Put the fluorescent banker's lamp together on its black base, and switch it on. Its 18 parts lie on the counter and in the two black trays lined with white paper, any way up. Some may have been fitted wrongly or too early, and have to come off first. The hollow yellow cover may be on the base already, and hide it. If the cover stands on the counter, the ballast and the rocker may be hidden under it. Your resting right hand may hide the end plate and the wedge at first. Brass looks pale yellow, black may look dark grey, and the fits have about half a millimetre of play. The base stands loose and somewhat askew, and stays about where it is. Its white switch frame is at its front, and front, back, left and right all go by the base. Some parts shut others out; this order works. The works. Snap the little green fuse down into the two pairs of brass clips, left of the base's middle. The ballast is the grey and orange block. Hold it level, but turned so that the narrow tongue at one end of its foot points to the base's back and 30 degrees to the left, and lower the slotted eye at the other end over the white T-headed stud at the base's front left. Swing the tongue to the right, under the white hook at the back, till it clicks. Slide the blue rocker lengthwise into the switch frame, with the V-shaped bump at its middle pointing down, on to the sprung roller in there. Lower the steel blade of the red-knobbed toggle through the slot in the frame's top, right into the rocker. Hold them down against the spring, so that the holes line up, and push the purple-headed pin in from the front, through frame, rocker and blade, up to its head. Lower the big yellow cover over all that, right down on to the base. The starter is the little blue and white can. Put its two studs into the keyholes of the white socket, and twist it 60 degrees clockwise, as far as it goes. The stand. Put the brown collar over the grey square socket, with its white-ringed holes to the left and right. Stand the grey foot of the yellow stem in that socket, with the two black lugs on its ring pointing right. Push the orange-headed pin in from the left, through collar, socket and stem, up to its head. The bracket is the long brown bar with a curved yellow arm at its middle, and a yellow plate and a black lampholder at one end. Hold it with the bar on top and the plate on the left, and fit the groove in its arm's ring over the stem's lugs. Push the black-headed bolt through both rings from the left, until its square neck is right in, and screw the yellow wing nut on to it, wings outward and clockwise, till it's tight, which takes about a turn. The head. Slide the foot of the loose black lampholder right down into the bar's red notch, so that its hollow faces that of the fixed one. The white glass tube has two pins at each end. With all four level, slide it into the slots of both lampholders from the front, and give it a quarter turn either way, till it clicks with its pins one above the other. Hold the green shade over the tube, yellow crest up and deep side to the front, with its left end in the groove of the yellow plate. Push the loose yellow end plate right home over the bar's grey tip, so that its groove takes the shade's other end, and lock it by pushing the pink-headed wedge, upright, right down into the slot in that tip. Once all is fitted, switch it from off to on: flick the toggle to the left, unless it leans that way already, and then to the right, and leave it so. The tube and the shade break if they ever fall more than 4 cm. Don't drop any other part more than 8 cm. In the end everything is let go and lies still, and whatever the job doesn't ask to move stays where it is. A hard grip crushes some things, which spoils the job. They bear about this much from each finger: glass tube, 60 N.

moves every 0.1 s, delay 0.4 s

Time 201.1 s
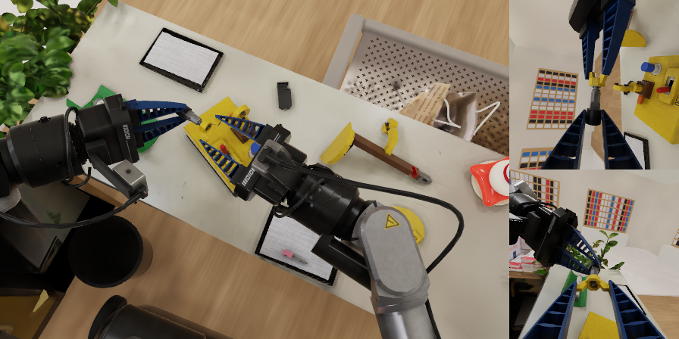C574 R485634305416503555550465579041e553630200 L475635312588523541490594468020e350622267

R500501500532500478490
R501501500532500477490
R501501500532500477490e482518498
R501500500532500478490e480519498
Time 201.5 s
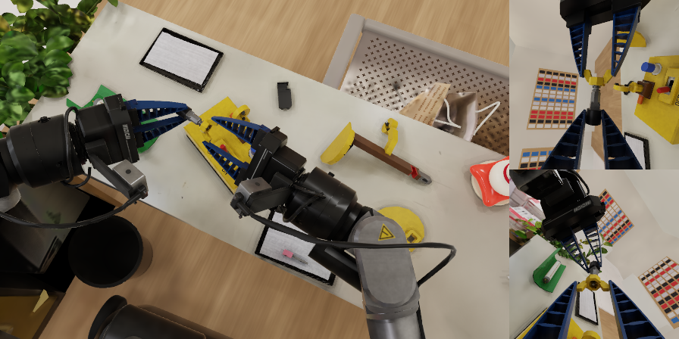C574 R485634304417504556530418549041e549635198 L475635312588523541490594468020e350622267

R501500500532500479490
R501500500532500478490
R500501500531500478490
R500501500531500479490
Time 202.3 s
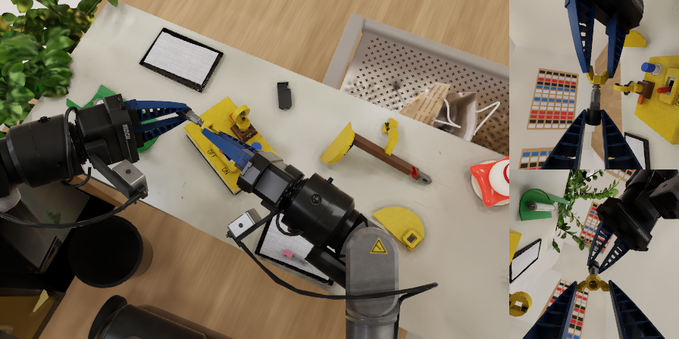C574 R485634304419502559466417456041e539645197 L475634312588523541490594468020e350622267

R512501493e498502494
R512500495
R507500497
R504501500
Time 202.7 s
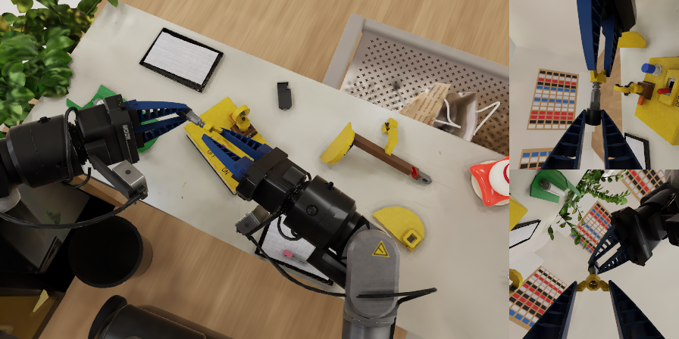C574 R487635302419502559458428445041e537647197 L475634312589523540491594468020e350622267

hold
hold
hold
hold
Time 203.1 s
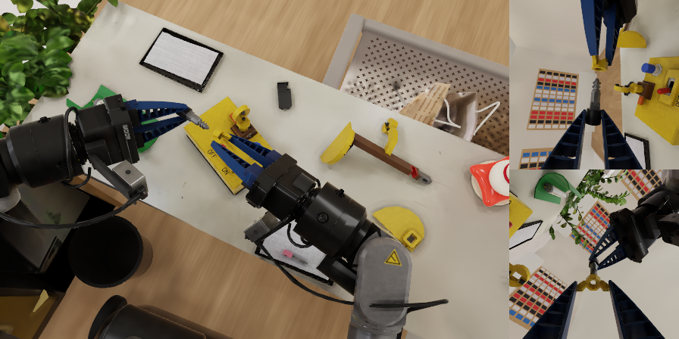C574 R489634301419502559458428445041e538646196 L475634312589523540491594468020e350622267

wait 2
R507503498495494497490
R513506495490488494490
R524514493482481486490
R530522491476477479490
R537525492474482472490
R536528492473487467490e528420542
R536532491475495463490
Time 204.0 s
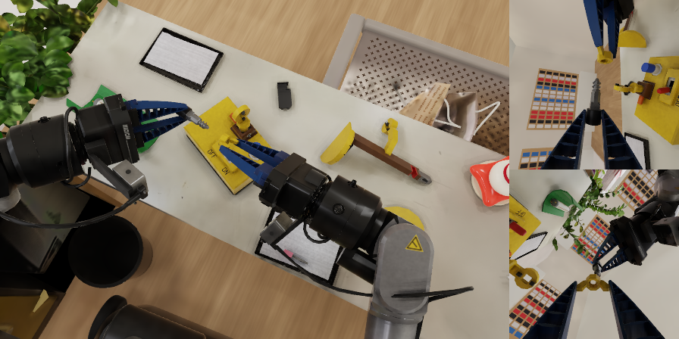C574 R494639298412518543460423450041e544637204 L475634312588523541490594468020e350622267

R541538490476500458490e510437523
R538536489481506459490
R535536490485512459490
R531537489489517462490
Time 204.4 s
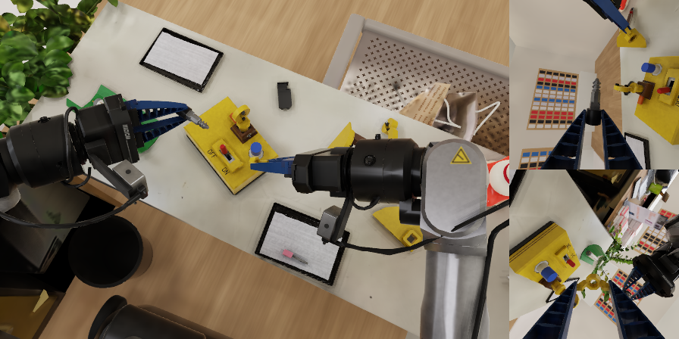C574 R509652294425565512435430469041e555613220 L475634312588523541490594468020e350622267

R529538490492521465490
R523538491495518473490e495491510
R514537493497514480490e493495512
R509529496499507489490
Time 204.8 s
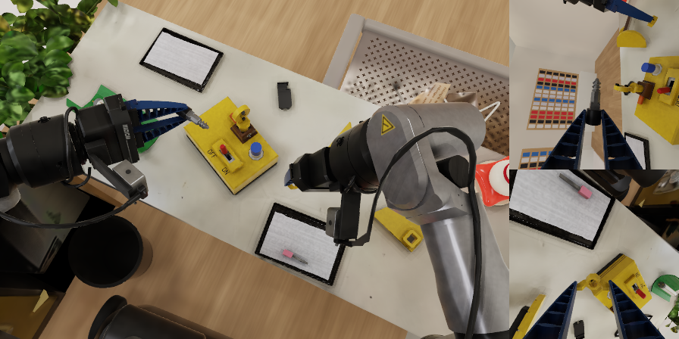C574 R524667290474597501403474498041e556599225 L475634312588523541490594468020e350622267

R500522498500501497490
R499512498
R499506498e499496503
R499502499e499495503
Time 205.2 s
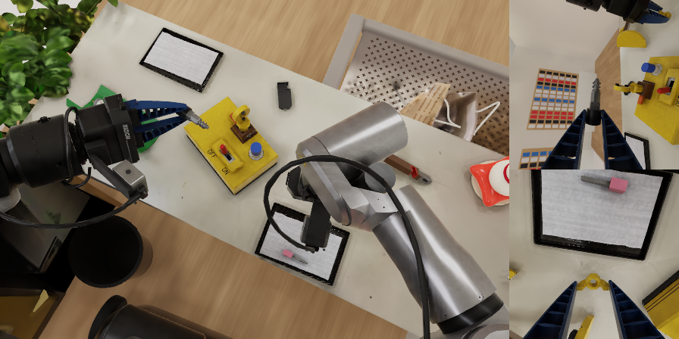C574 R532681288504600500402504520041e555597228 L475634312588523541490594468020e350622267

hold
hold
R501500500499500500514
R500500500499500500513
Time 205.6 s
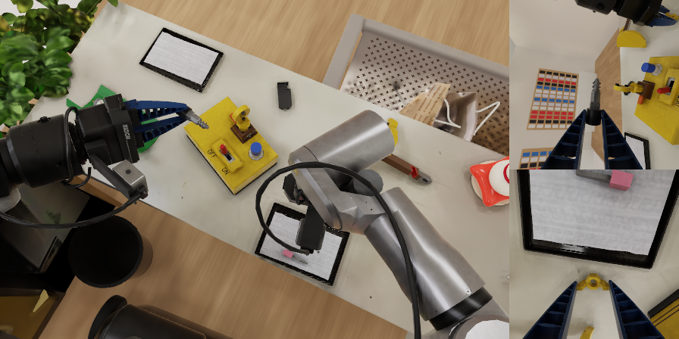C574 R531684288504600500402504520041e554597229 L475634312588523541490594468020e350622267

R499500500500500500511
hold
hold
hold
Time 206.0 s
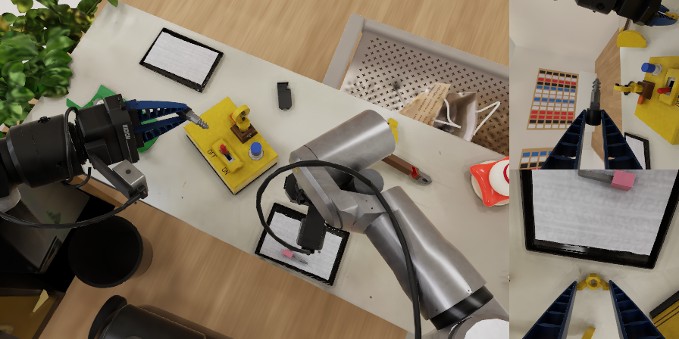C574 R532684288504600499402504520051e554597229 L475634312588523541490594468020e350622267

hold
hold
hold
hold
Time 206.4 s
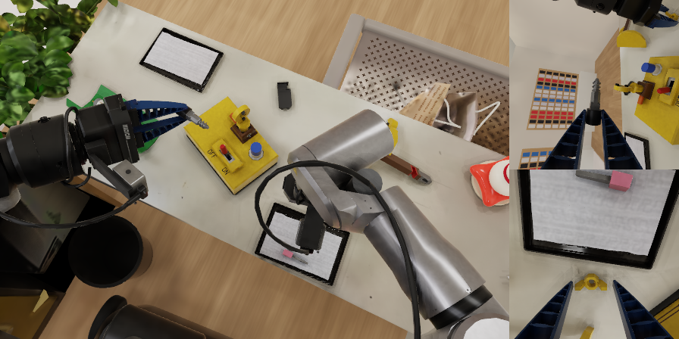C574 R531684288504600499402504520052e554596229 L475634312588523541490594468020e350622267

hold
R500488500
R499476500
R499474500503504503500
R501478498505509506500e512479483
R508488495509519513474e520483467 L502505509500502498490
R514494495512527517474 L503511518501503496490
R520499496513532520484 L502522531503505493490
R521499500514533522500 L503529538504508491490
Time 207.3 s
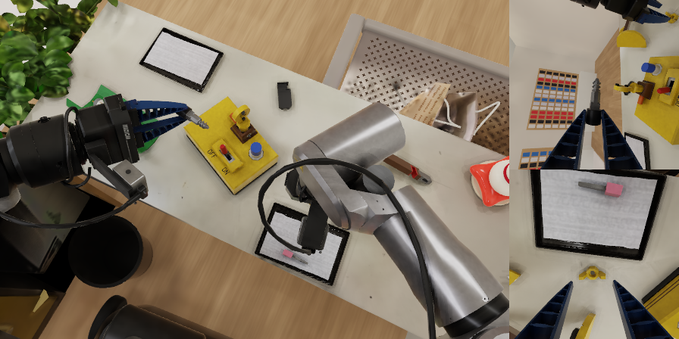C574 R531675287499600502404499527052e557592224 L475634312588523541490594468020e350622267

R525500503515535522500 L504532535505509494490
R526500506514535522500 L507528527506509497490
R526501509514534523500 L518524518507510499490
R528501512514535523500e502511470 L527523516507510500490
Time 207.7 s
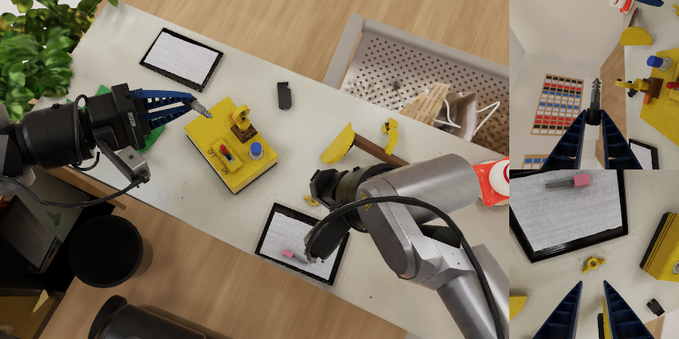C574 R537673288477594527428465560027e565589207 L476642323593512534498596472020e353621270

R531502514514535523500 L526515510505508500490
R530502517514535523500 L519510507503506501490
R529504520513532521500 L510503503502503500490
R526503523512528520500 L505499500
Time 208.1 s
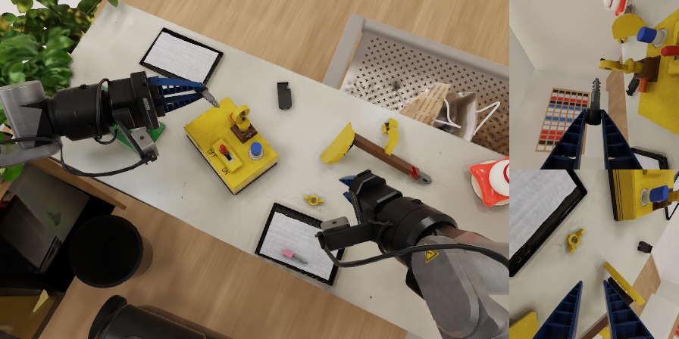C574 R547671294470574560480434572027e567591192 L482653332597507522497598481020e363620278

R520502520509521515500 L502498499e501494504
R513501515506514510500 Le501493504
R505500509503506505500
R501500503
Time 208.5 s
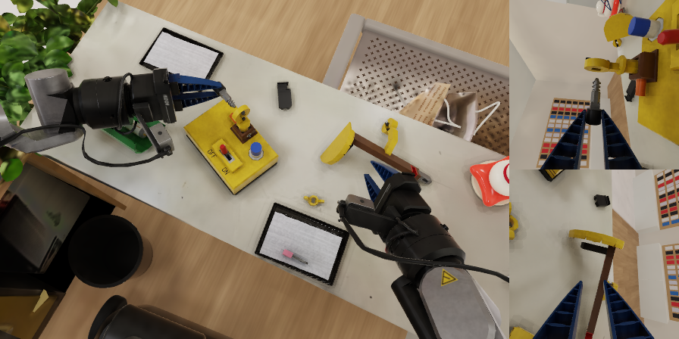C574 R560671303484552584533423555027e567599187 L486656334598508518495599484020e372621283

hold
hold
hold
hold
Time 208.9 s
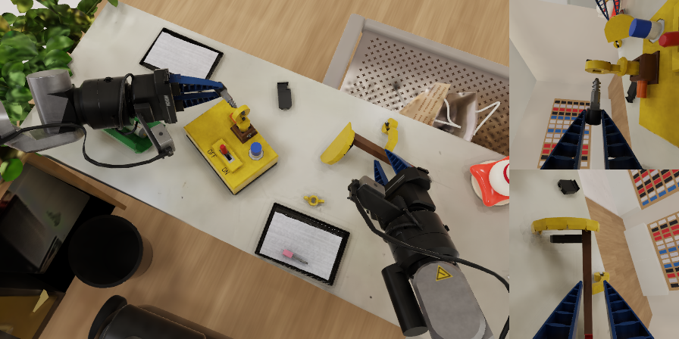C574 R563671307490547588546424546027e566606187 L486656334598507517495599484020e372620283

hold
hold
hold
L503500496
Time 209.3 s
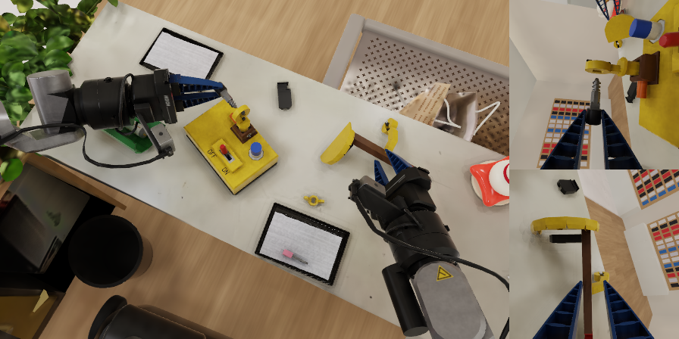C574 R563671307490547588546424546027e566606187 L487656334598507517496599484020e372620283

L506500492
L507500492
L506500493
L504500494
L504500494
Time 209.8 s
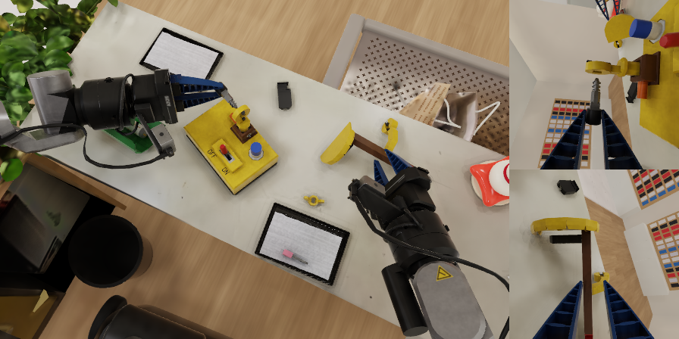C574 R563671307490547588546424546027e566606187 L487656333598507517495599485020e372620283

L504501495
L505500495
L505500494
L504500494
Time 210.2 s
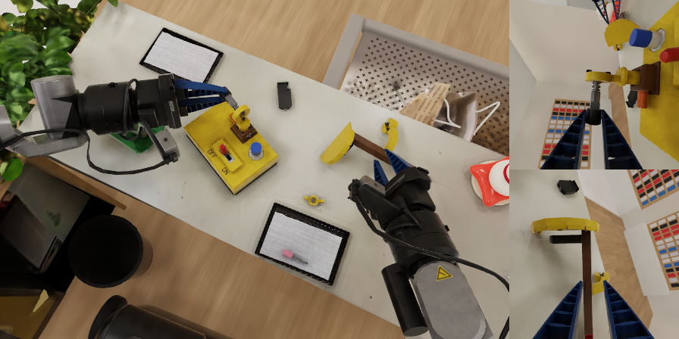C574 R563671307490547588546424546027e566606187 L489656331598507517495599485020e372621283

L504500495
L504500495
L503500496
L502500498
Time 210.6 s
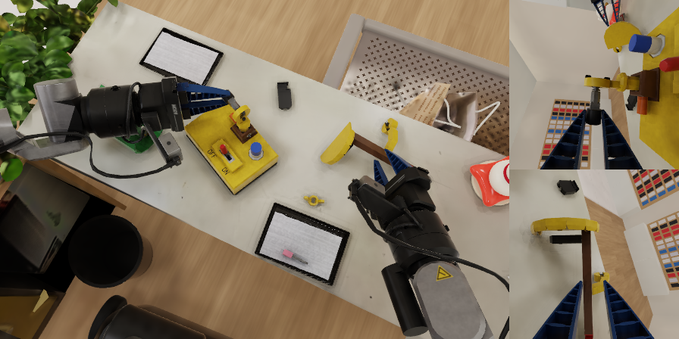C574 R563671307490547588546424546027e566606187 L490656329598507517495599485020e372621282

hold
hold
hold
hold
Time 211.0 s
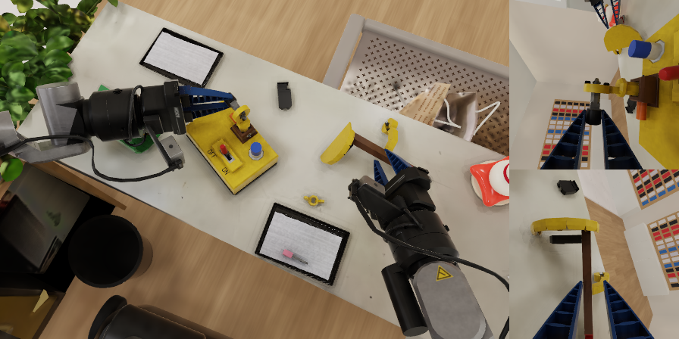C574 R563671307490547588546424546027e566606187 L491656328598507517495599485020e372622282

L503500495500499501508
L506500492
L506499490
L505500493
L503500496
L501500498
hold
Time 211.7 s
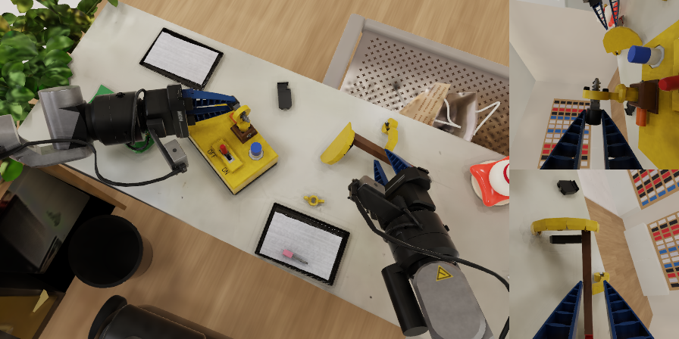C574 R563671307490547588546424546027e566606187 L493656326598508518494599485020e372623281

hold
hold
hold
L501500498
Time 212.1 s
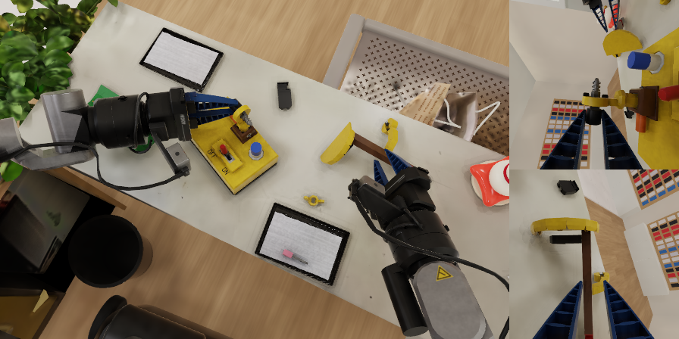C574 R563671307490547588546424546027e566606187 L494656325598508518495599484020e372624281

L502500497
L503500496501500500500
L503500496
L502500497
L501500498
L501500498
L501500498
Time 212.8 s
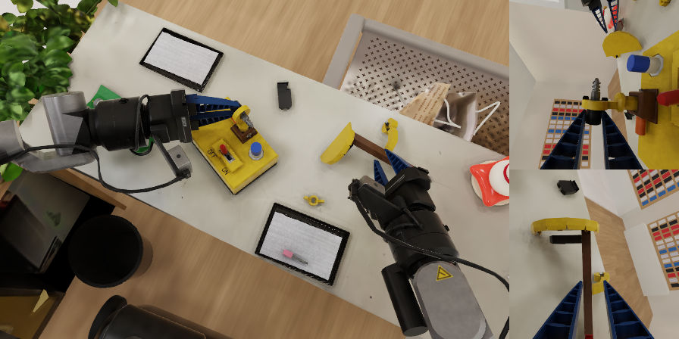C574 R563671307490547588546424546027e566606187 L494656324598508519495599485020e372624281

L501500498
L501500498
L501500498
L501500498
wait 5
L501500499500500500514
L501500499500500500510
L499501502500500500506
L499501502
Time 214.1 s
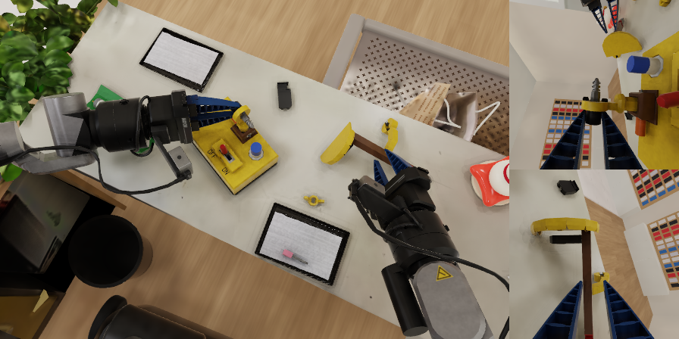C574 R563671307490547588546424546027e566606187 L495656324598508519494599485020e372625280

L499501502
L500500502
hold
hold
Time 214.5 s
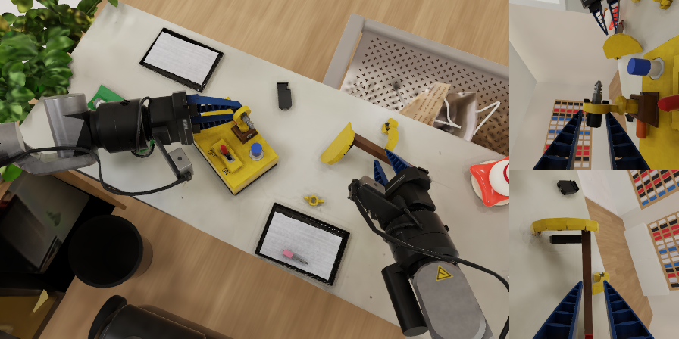C574 R563671307490547588546424546027e566606187 L495656323598508518495599485030e372625280

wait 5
R499502503503495503500
R498505506506490506500
R504509506508490508500
R504508507509490509500
R503508510506494507500
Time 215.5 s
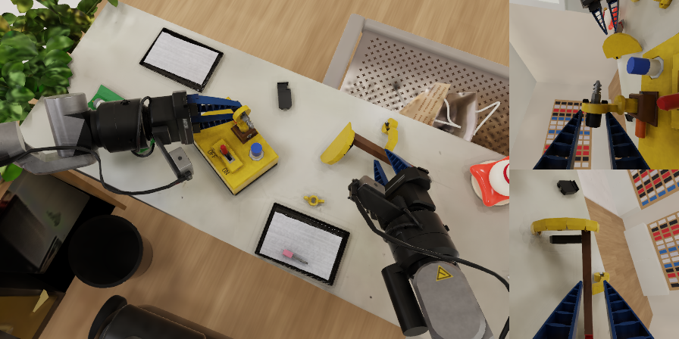C574 R561671308485546588544424547027e564611188 L495656324598508518495599485030e372625280

R502508514503498503500
R500503510
R500501504
R501501500500500500473
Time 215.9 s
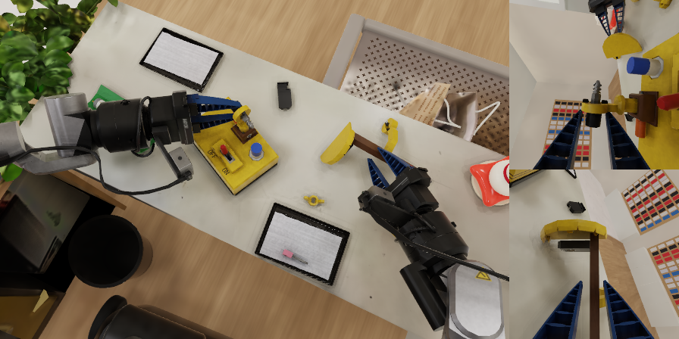C574 R561675310468535588546424546027e557626191 L495656324598508518495599485030e372625280

R500501500499500500473
R500500500500500500486
R500501500500500499489
R501501500500500499489
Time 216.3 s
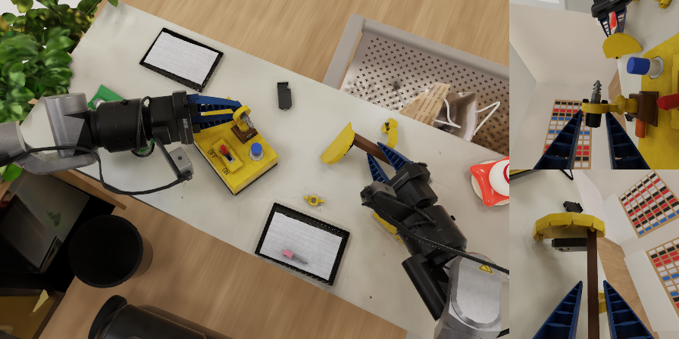C574 R561676313467533588546424546015e555629195 L495656324598508518495599485030e372625280

R501501500500500500489
hold
hold
hold
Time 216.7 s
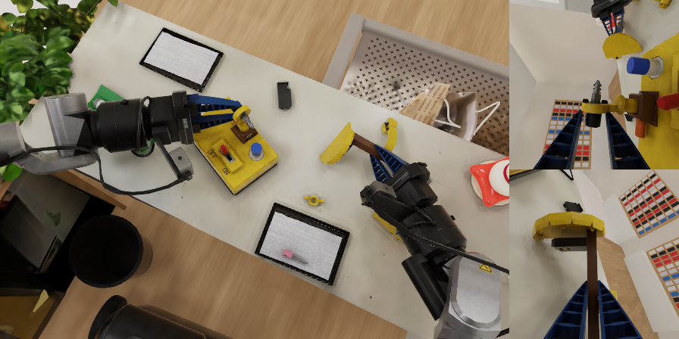C574 R561676313467533588546424546012e555629195 L495656324598508518495599485030e372625280

hold
R499489499499501500490 L489499498
R497478499498501500490 L479498497
R481468498492501502490 L475494497498499499500
R467467497487503505490 L478489497496498497500
R456466497485502504490 L487480500490496491500
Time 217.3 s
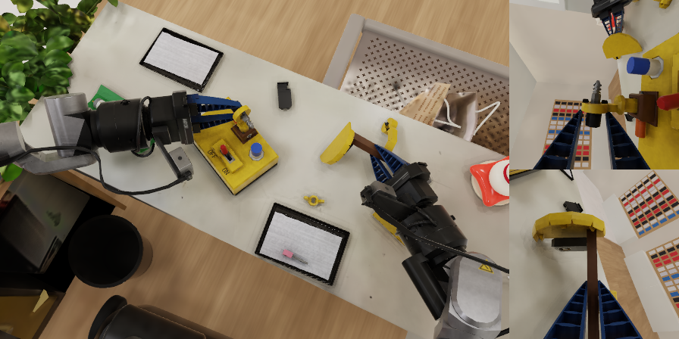C574 R561675313468534588547425546012e557625194 L494656323598508518495599486030e370624280

R467475496489501502490 L495486501491496493500
R469475499491500501490 L499482501489496491500
R475478497490503503490 L500487501492497494500
R472473499491501502490 L500489502486493489476
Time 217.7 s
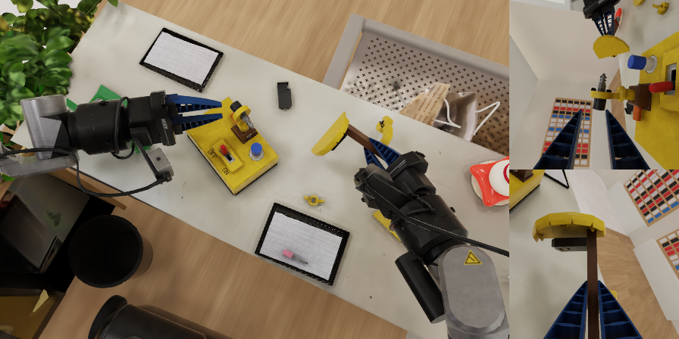C574 R551664312470546583555437555012e564609191 L486651323598504520501598479030e364623277

R476473499491502502490 L500494502489494491476
R466469500488503503490e496474511 L499494502484492487487
R473472500490503502490e498487506 L499494504489494491500
R461466501486505504490 L499503501484491488500
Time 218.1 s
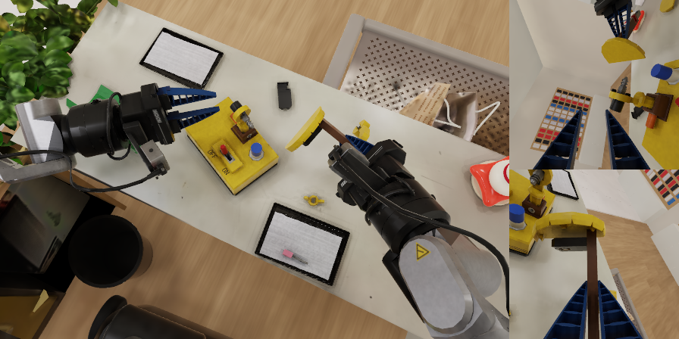C574 R541657309471557577560449561012e567589196 L486645324596495527514593466020e363628273

R447461501482506507490 L498507506477486483500
R437460506482505508490 L498519503474485482500
R439467506482505507490 L497525505478486485500
R445482510485504506490 L497525504484490490500
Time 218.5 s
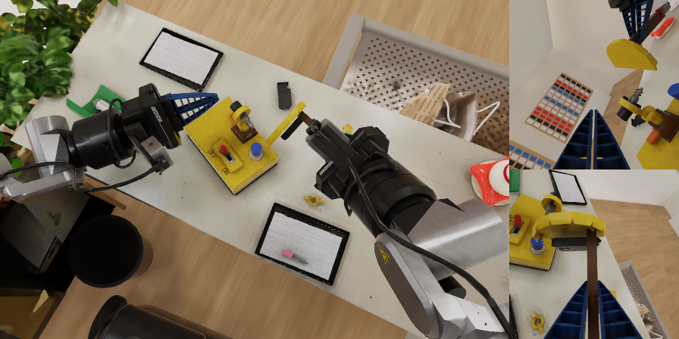C574 R529649307473571565568466565012e565579203 L486643325591486538532582452002e367640263

R451493513488503505490 L498521503489493493500
R464502510490503504490e481509536 L498511503495496497500
R475504508493502502490e486510525 L499505501
R487503505497501502490 L498501501
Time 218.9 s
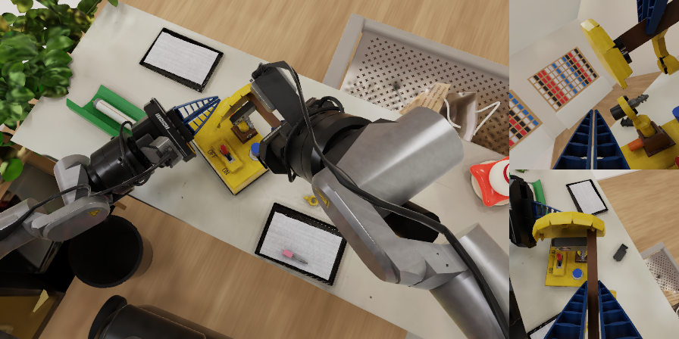C574 R506638309470583547576491565012e559575218 L486652326579482558557555439002e376653247

R495500501
R499498500
R499497500
R499497500
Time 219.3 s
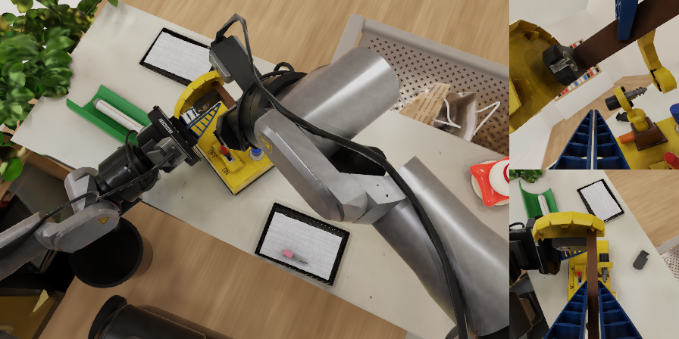C574 R495640312468587539578500563012e553577230 L486654326577483562561550439002e379656243

R499498500
hold
hold
hold
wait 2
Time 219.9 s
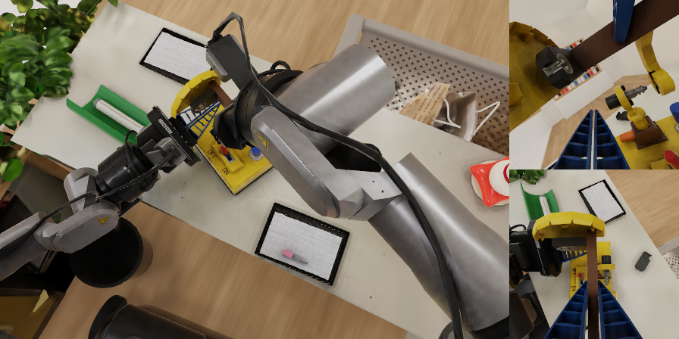C574 R495639312468586539578500563012e552577231 L485654326577483562561550439002e380655243

R496499505 L508502505
R491499511501501499490 L515504510500501499500
R489499512 L517502507
R491501510 L514502502
R496502506 L508501499
R498501502 L504500499
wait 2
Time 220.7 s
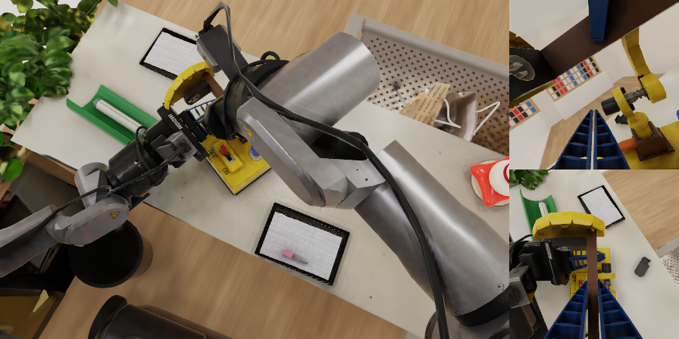C574 R492639316469586540578499562012e550577234 L490656329577482562561549438002e383655246

hold
hold
hold
hold
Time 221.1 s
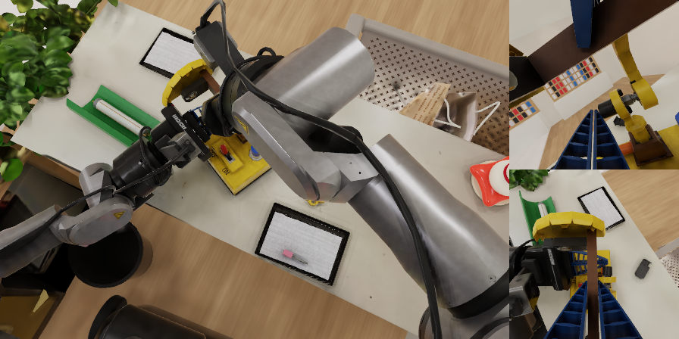C574 R492639316469586540578499562012e549577235 L491656329577482561561550438002e384655247

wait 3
R498501502
R497501504
R497500505
R497500505
R496500505
R496500505
R496500504
R497500503
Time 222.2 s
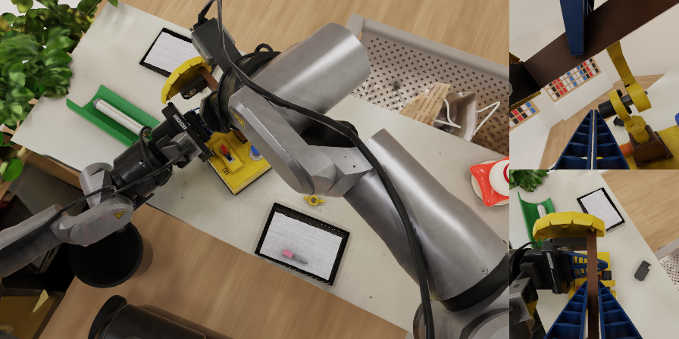C574 R490639318469586540578499562012e547577236 L491656329577482561561550438002e384655247

R498500502
hold
hold
hold
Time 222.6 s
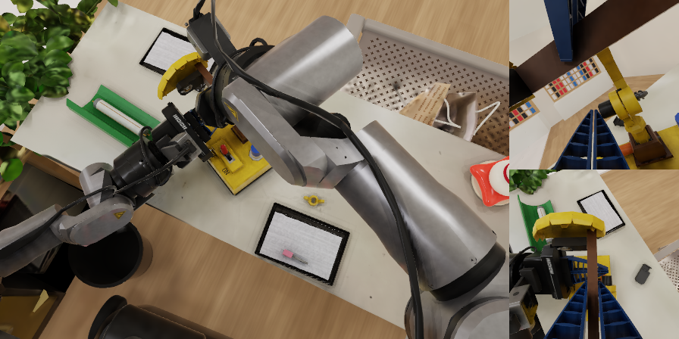C574 R489639320469586540578499562012e546577238 L491656329577482561561550438002e384655247

R499500500500500501514
R499500500500500501512
R500500500500500500509
hold
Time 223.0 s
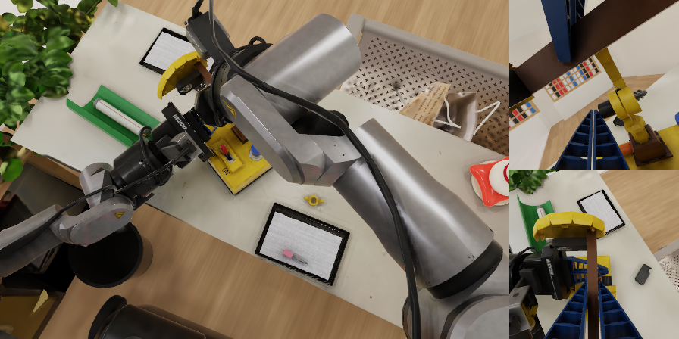C574 R489639320469586540578499562012e546577238 L491656329577482561561550438002e384655247

hold
hold
hold
hold
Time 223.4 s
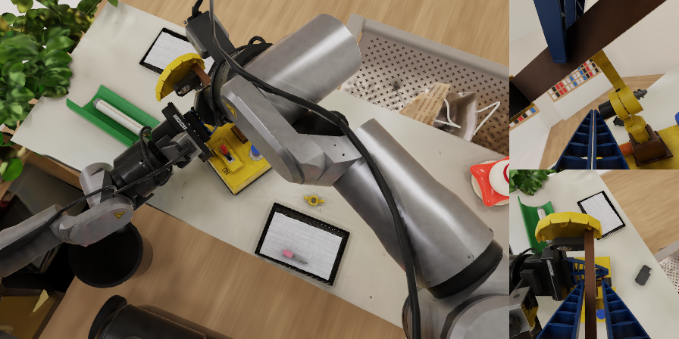C574 R489639320469586540578499562022e546577238 L491656329577482561561550438002e384655247

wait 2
R504489495
R508478490
R515467496501496497500
R519464504502491494500
R523465512503484491533
R525470515503479487533
R529481511502471484522
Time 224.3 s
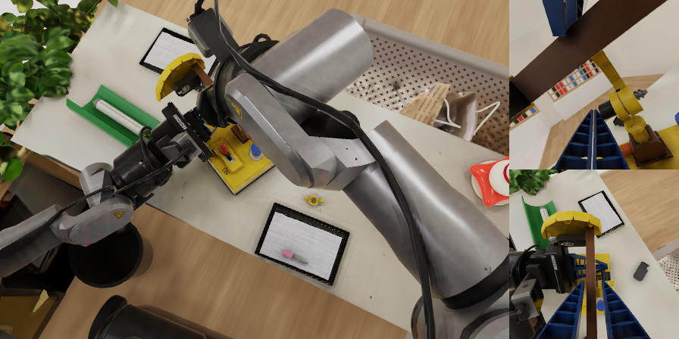C574 R492632317469587539576498565022e546574237 L491656329577482561561550438002e384655247

R531488506502465482505
R532500499501463482500
R531508495500461482500
R530519488499460484500
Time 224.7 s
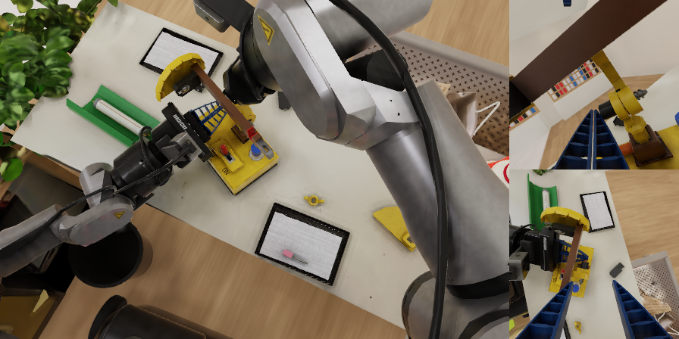C574 R503621322475591533548482586055e542571239 L491656329577482561561550438002e384655247

R528527483498460486500
R528538477496459487500e510506494
R528544473495459488500e513508492
R526552467494460490500
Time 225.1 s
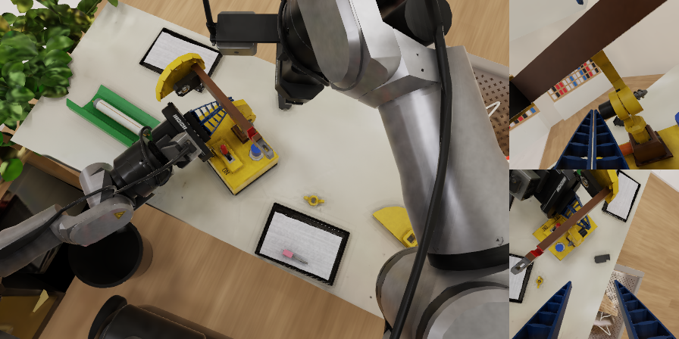C574 R515623320483596522486476596055e539571242 L491656329577482561561550438002e384655247

R523557464493461492500
R518561461493465494500
R514561461494469496500
R509558463494475497500
